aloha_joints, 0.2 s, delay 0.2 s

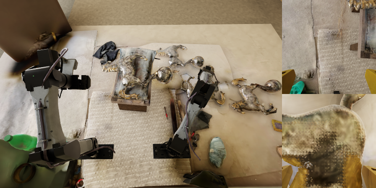R joints -30 164 134 -57 25 71, 427 -541 40, -16 -39 -91, -97 21 8, 94. L joints 12 77 98 -84 7 11, 275 259 453, 48 -1 -88, -2 -100 0, 94. Camera -92 -49 1026, 47 0 -88, -1 -100 -1
[0.207, 1.336, 1.716, -1.465, 0.116, 0.200, 1.00, -0.516, 2.859, 2.341, -0.996, 0.440, 1.239, 1.00]

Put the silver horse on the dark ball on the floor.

[0.207, 1.336, 1.716, -1.465, 0.116, 0.200, 1.00, -0.515, 2.863, 2.361, -1.018, 0.440, 1.235, 0.48]
